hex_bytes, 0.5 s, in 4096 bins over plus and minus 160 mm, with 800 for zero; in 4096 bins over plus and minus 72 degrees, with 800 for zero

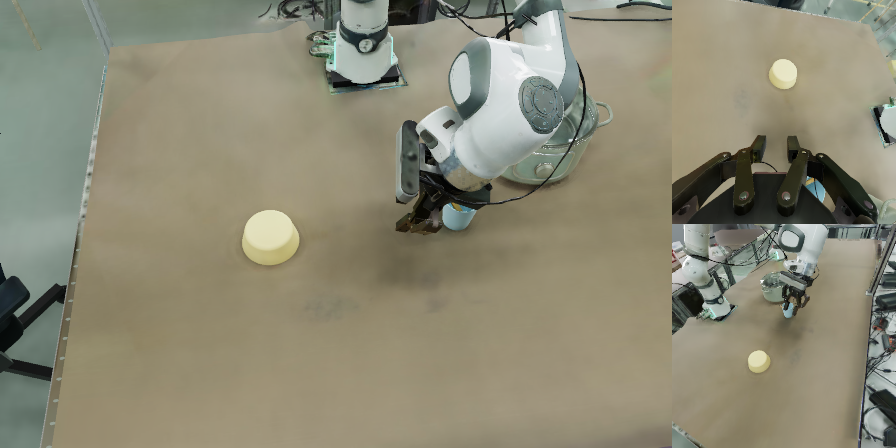R 120 805 586, -36 91 21, 4 -21 98, 34. Camera 989, 0 82 57, 100 0 0

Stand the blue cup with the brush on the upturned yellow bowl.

53390174E84774777C7BF
